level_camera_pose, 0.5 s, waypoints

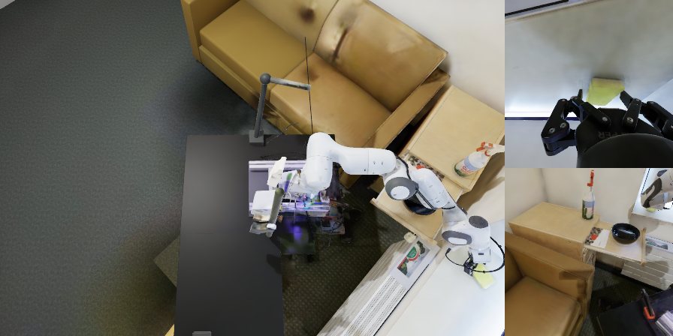R 1067 1687 150, 36 80 -48, 81 0 59, 88. Camera 1757, 0 93 37, 100 0 0
R767922287536580452581500559088

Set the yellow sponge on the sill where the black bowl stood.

R768923287537579451580500560088
